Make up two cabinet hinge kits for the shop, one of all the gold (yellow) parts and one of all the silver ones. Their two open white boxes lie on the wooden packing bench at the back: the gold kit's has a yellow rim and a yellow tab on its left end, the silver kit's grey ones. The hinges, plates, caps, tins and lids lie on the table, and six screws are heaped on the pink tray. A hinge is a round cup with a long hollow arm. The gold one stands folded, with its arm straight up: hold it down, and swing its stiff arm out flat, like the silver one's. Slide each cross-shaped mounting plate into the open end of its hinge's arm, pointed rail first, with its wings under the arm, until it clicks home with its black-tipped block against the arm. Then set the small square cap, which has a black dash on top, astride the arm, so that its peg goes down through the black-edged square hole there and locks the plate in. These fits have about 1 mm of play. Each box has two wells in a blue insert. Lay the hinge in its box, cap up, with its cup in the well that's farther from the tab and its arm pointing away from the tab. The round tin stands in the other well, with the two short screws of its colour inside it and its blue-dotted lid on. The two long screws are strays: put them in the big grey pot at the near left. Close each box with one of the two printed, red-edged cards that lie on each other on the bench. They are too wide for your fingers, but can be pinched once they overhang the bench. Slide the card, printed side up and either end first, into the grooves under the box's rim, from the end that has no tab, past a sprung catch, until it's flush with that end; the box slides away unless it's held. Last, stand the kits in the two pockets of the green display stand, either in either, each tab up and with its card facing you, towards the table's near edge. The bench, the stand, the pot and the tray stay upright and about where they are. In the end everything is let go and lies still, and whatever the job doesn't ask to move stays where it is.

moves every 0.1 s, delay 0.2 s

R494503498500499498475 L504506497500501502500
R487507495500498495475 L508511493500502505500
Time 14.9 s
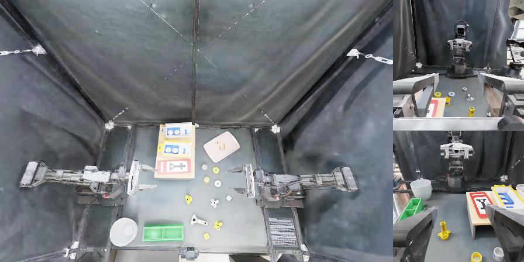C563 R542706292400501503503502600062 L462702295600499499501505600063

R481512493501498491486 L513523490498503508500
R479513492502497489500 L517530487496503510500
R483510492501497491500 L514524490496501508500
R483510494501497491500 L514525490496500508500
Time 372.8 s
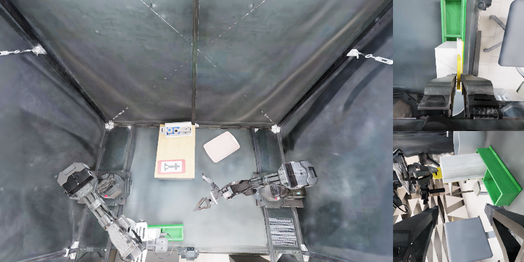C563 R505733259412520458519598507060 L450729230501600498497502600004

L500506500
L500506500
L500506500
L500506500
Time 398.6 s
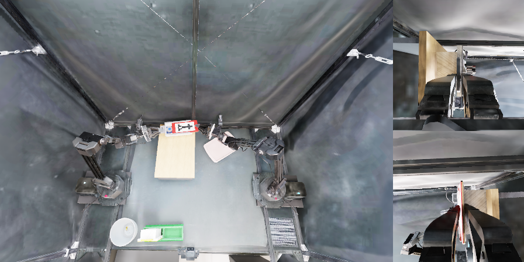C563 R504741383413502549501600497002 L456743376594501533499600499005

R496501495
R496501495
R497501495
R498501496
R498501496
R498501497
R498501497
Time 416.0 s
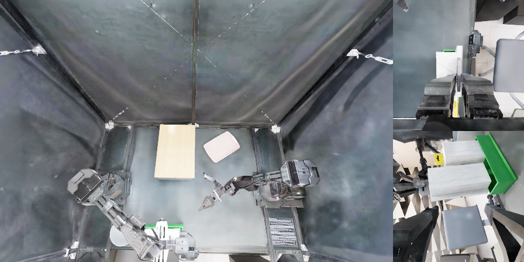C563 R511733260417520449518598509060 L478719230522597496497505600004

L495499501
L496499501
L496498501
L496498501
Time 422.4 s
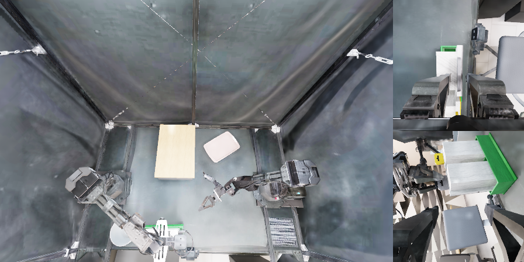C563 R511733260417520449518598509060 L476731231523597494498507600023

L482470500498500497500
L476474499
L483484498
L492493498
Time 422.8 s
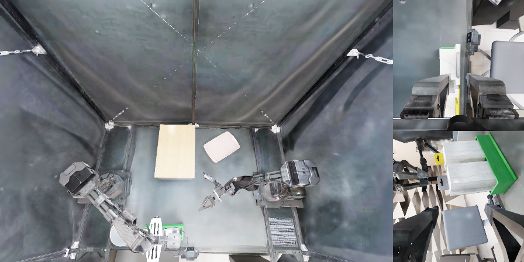C563 R511733260417520449518598509060 L472720231528595490498511599023

L499499499
hold
hold
hold
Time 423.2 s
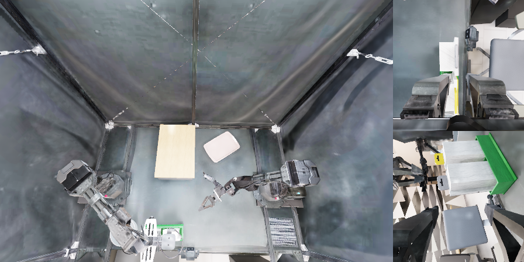C563 R511733260417520449518598509060 L469717231528595489499511599023

hold
hold
hold
hold
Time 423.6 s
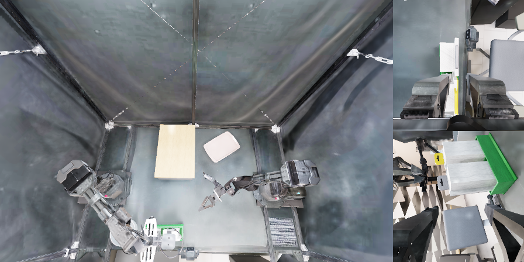C563 R511733260417520449518598509060 L469717231529595490498511599023

hold
hold
hold
hold
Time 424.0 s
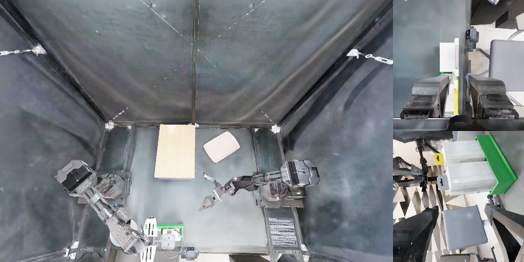C563 R511733260417520449518598509060 L469717231529595490498511599023

hold
hold
hold
hold
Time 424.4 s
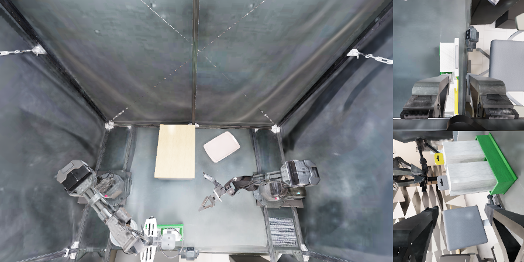C563 R511733260417520449518598509060 L469717231529595490498511599023

done
